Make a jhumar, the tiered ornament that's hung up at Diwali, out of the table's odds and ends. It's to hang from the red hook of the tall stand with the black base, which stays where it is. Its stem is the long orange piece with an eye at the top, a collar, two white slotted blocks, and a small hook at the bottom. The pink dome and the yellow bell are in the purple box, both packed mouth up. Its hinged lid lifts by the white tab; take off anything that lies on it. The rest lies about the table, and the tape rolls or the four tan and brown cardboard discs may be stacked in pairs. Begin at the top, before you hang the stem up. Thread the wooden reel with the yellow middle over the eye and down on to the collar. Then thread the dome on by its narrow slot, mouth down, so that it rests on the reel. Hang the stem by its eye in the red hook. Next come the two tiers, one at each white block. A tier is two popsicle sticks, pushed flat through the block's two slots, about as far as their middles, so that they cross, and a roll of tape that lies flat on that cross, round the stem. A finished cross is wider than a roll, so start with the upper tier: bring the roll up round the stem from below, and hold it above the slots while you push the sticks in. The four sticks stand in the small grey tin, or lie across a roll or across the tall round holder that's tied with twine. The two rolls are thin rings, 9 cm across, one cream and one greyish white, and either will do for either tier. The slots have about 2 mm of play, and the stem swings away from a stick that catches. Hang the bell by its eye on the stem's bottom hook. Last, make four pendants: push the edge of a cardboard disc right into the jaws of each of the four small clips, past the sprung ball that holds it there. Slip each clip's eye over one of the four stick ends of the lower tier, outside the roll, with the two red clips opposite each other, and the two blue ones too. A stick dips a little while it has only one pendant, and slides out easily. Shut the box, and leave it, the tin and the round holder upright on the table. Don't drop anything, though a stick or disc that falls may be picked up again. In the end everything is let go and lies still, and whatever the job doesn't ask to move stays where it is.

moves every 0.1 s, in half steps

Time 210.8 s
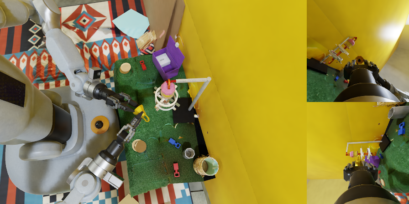C569 R490651300559496581498600506036e401622166 L486651302583475451448432448044e379640412

R500500500500500500488
R500500500500500500488
R500500500500500500488
R500500500500500500488
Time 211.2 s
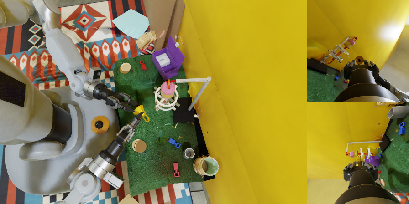C569 R490651300559496581498600507028e401622166 L486651302583475451448432448044e379640412

R500500500500500500494
R500500500500500500494
R500500500500500500494
R500500500500500500504
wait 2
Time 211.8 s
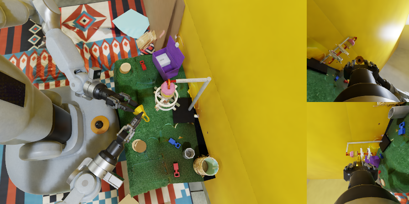C569 R490651300559496581498600507028e401622166 L486651302583475451448432448044e379640412

L500500500500500500514
L500500500500500500513
L500500500500500500510
hold
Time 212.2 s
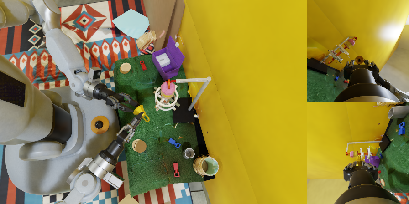C569 R490651300559496581498600507028e401622166 L486651302583475451448432448053e378640412

hold
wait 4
L489504506
L480508513
L467514529504502501500e444490509
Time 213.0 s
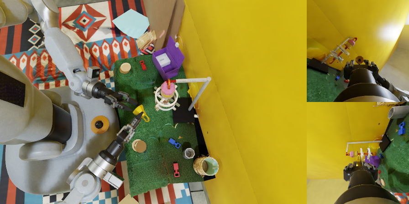C569 R490651300559496581498600507028e401622166 L483652304583475450448433447054e376637414

L457518541506504501500e428476516
R506508487489498490500 L494514572519508505500
R512516476481496483500 L530508586534516506500
R523530459466494470500 L550492600540520501500e489400555
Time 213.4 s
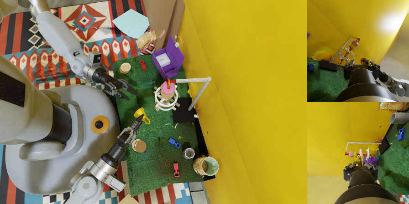C569 R491654297557499582507600496028e403619165 L482655318578488439445440442054e368624422

R531540450456492460500 L551494596540520503500e487414538
R538550458452494458500 L554496602540518503500
R539556470454494458500 L554496600540518503500
R543562487454496460500 L556498603540518503500
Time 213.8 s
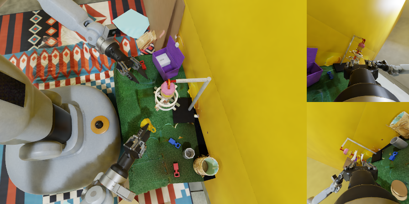C569 R497665290553511584538585465028e406617164 L491656336567510426437455436054e368609428

R550564494454498458500 L556496603540520503500
R551558509459498457500e509556530 L557496607540518503500
R554560515459498457500e512564537 L561496608540516503500
R558554530461500457500 L559496605538518504500e547518496
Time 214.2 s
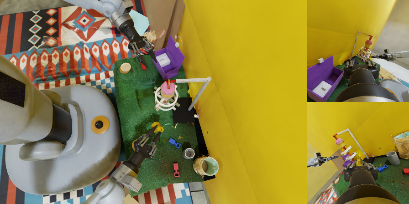C569 R507678292557520580563553443028e409627171 L500658356553536423428472437054e374606429

R562550541459500455500 L560492601538518504500e562524492
R557546562463498455500 L564490604538516502500
R554544576467498456500 L560490601536518502500
R543536582474500463500 L558494599536518504500
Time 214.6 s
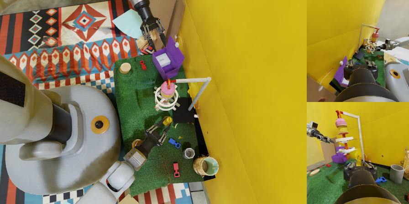C569 R518688305563522575574512434028e416640182 L510658376540559430419487443054e390608427

R533528581479500470500e524562575 L558498599538518504500
R511512569489500484500e511546557 L556496599538518504500
R497502556 L555496598537518506500
R493494541 L546496579530512505500
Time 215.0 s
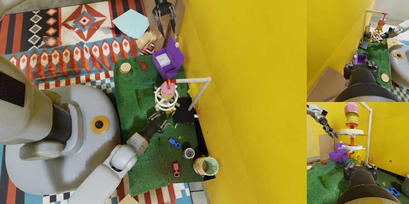C569 R520691318565521573574500433028e419648193 L520659396528578444412499453054e409603423

R492494533 L535496557520508501500
R497496516 L515500531510504502500
R499496508 L507500509
hold
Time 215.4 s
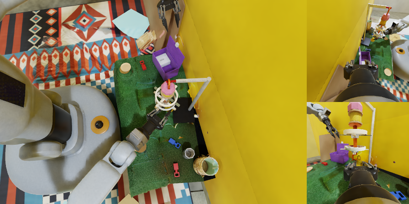C569 R520690321565521573575500433028e420650195 L523659402526582449411501455054e415600420

hold
hold
hold
hold
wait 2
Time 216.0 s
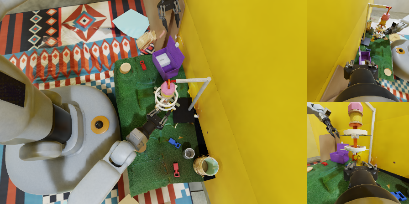C569 R520690321565521573575500433028e420650195 L523659401526582449410501456054e415600420

R492498499502498500500 L500500500500500500494
R484496499 L500500500500500500494
R478498498 L500500500500500500488
R478502496 L500500500500500500488
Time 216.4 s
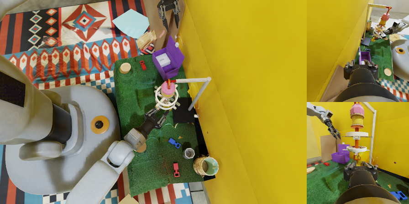C569 R517689321565520574575500434028e419649194 L523659401526582449410501456046e415599420

R482506497 L500500500500500500488e499478504
R484506497 L500500500500500500488e499474506
R490506496 L497502508504500501488
R490508496 L500500502500500500488
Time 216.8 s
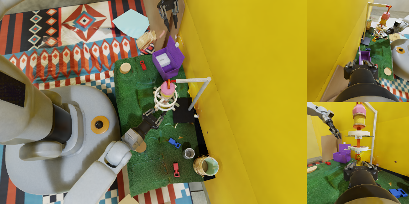C569 R515690321565520574575500434028e417649193 L523659401526582449410501456033e415597421

R490510496 L500498498498500500488
R490514496 L500500498498500500488
R492514497 L500500500500500500488e499478504
R497512495 L500500502500500500488e499478504
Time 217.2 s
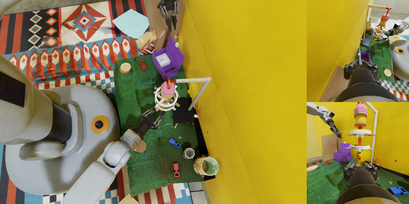C569 R513691321565520574575500434028e417650193 L523659401526582448410501456019e415595421

R499508496 L497502506502500500489
R500504498 L500500500500500500490
R500504498 L500498498500500500492
R500504498 L502498498500500500494
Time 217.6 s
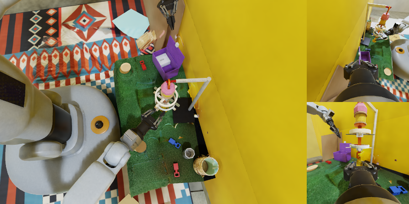C569 R513692321565520574575500434028e416650193 L523659401526582449410501456006e415594421

L500500498500500500495
hold
hold
hold
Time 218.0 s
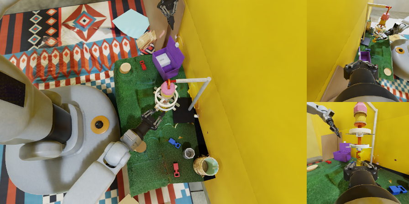C569 R513692321565520574575500434028e416650193 L523659401525582449410501456000e415594421

hold
R498500500502500500540
R498500500502500500540
R500502500500500500535
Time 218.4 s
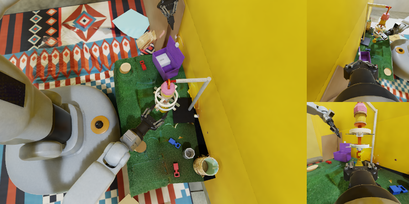C569 R513692321565520574575501434062e416650193 L523659401526582449410501456000e415594421

R502500500500500500516
R500500500500500500505
hold
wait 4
R483494479 L514526488
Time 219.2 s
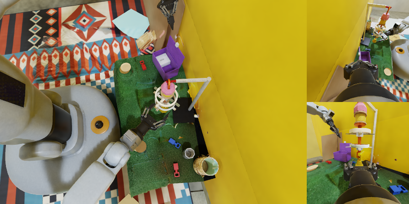C569 R512692320564520574575501434072e416649192 L524659401526582449410501456000e416594421

R466488460 L531552475
R456490446492494499500 L520566475
R452490445486486500500 L508564487
R464496449470472497500 L481542491
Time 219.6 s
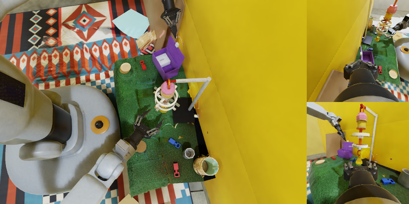C569 R504691310558526577580495441072e414640181 L527670397526582449410501456000e418598419

R473500457456460495500 L459522479
R483494459451456490500 L446512473
R484492461453456490500e536438469 L443512466
R482494461453456492500e534450481 L445520464
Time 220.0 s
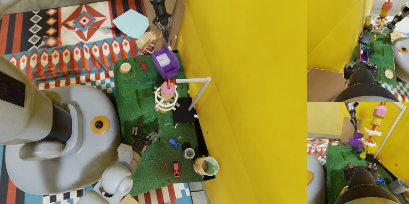C569 R497693302533553578594477475072e421626173 L517674393526582450411501455000e408599424

R487492459453456490500 L449528467
R490490462453456490500 L452538472
R486494463453456492500 L458544475
R488492463455456490500 L467552480
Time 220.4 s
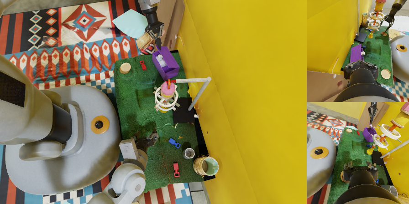C569 R492694292513577562594471517072e430618173 L509681388526582449410501456000e400601426

R488494465455456490500 L472556483
R483496467455456492500 L482548489
R483494469455456492500 L487536494
R483496467453456492500e562492543 L496518497
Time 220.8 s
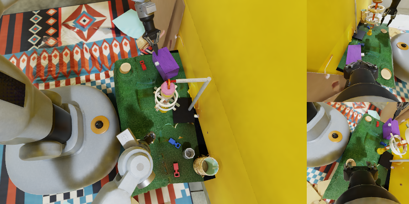C569 R488695283501594533581480555072e443615179 L506689387526582449410501456000e399603426

R481496468453454492500e565488547 L498508498
R479496470455454492500
R479498466455454492500
R489498484474474498500
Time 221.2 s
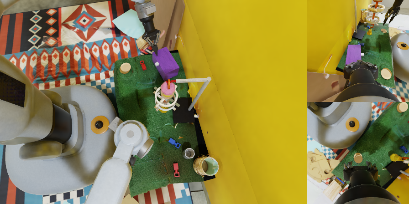C569 R484695275500600502559499580072e454613188 L505690387526582449410501456000e399603426

R496498501494492499500e520482512
Re508484501
hold
hold
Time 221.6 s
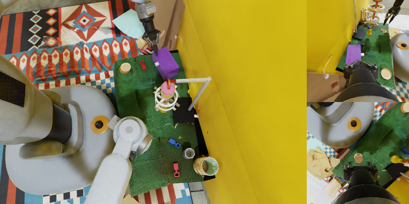C569 R484695275500600500558500582072e456611189 L505690387526582449410501456000e399603426

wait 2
R500526502
R498548502
R492542497
R492534497e513482506
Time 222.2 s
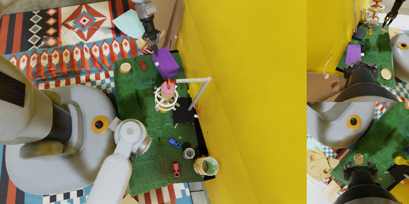C569 R483702276500600501558499581072e456612190 L505690387526582449410501456000e399604426

R498534500e517476507
R501530494
R500524498
R500516500
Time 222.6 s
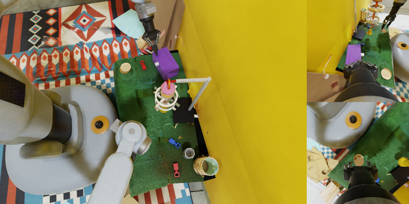C569 R483707275500600501558499582072e457610190 L505690387526582449410501456000e399604426

R498514498e511486506
R500514500e513482508
R504514499
R502510500
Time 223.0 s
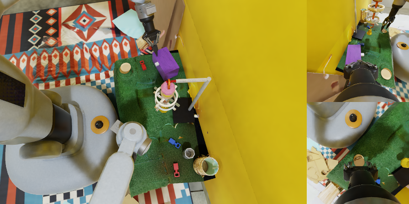C569 R483709275500600501558499582072e459608191 L505690387526582449410501456000e399604426

R500510500
R500512500
R498512500e511488508
R500508500e511486506
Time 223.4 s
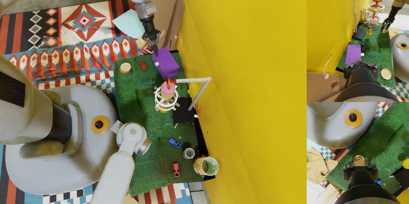C569 R482711275500600501558499582072e459608192 L505690387526582449410501456000e399604426

R502502498
R502500500
hold
R500502500
R500506500
R500504500
R500504500
R500504500
R500504500
R500504500
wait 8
R500506500
R500508500
R500508500
R500508500
R500508500
R500508500
R500508498
R498508498
R498508498
R500508498
R500508498
R498508498
R498508498
R500508498
R500508498
R498504498
R498500498
R500496498
R500494500
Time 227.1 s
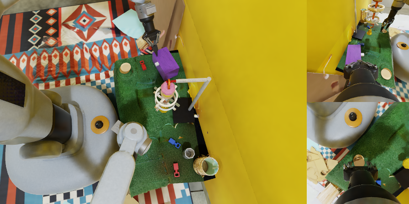C569 R483711275500600501558499582073e460607192 L505690387526582449410501456000e399604426

R500494500
R498496500e506488501
Re506490501
R502498498
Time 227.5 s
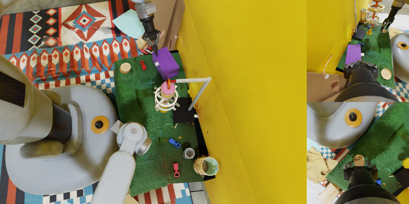C569 R483711275500600501558499582073e461606192 L505690387526582449410501456000e399604426

R500498500
hold
R500496500
R500494498
R500496498
hold
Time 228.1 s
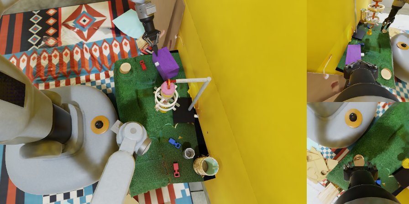C569 R483711275500600501558499582073e461605192 L505690387526582449410501456000e399604426

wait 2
R500498500500500500492
R500498500500500500492
R500500500500500500484
R500500500500500500484
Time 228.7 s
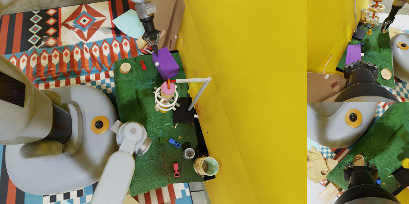C569 R483710275500600501558499582059e461605192 L505690387526582449410501456000e399604426

R500500500500500500487
R500500500500500500493
R500500500500500500494
R500500500500500500494
R500500500500500500504
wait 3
R500488500 L498488500500500500520
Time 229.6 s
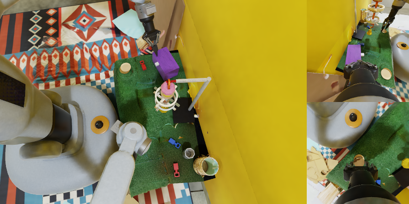C569 R483710275500600500558500582055e461605192 L505690387525582449410501456002e398603427

R500474500 L496474499500500500520
R503450507503500496500 L487452482495496495516
R504434511507500495500 L480438464491492492506
R506434537526500478500 L460446437486490487500
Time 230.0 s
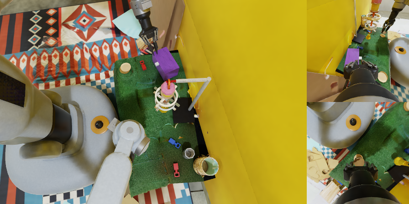C569 R484700278505600506558493581055e458602188 L503680382532578447413502451018e391600429

R506440560543500463500 L452456413478486484500
R489448567547498461500 L439464407478486486500
R487450567547498461500 L439462403478486484500
R485452566547498463500 L440460401479486482500e420478503
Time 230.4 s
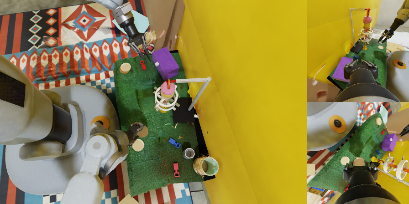C569 R486688292534586539548449571055e446602176 L494672365549564441420505440018e374596431

R483454564547498463500 L437464402478486484500e431476501
R485458564547498463500 L440460401478486486500
R482464562546498465500e452548486 L439462403478486486500
R482466560546500465500e458562497 L437462402478486484500
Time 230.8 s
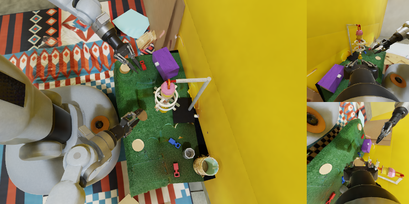C569 R487675307556552565526415546055e437608172 L484663347564547439429505429018e363591431

R486468559546500465500 L435466402478486486500
R488468561546500465500 L445472418481490491500
R492468561546500465500 L456482438485494493500
R492482549535500473500e471592540 L477492470492496497500
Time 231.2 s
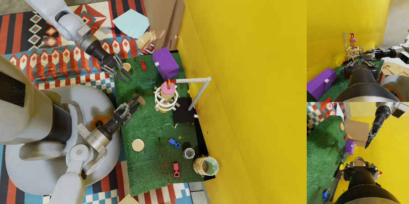C569 R486664320564510576500401514055e433623177 L476657333572534440435501424018e361589431

R496490536524500480500e464580533 L488500488
R499498516514502490500
R499506504
hold
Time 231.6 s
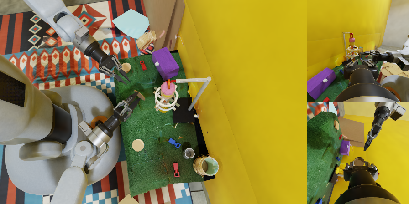C569 R486663323565500576494400506055e429631181 L475657332572534440435501424018e361589431

hold
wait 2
L513510484
L523518469
L518510475
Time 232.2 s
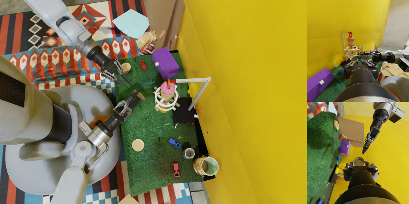C569 R485663323565500576493400505055e429631181 L477659328572534439435500424018e364594431

L517508483
L521512483
L516506487
L516506490
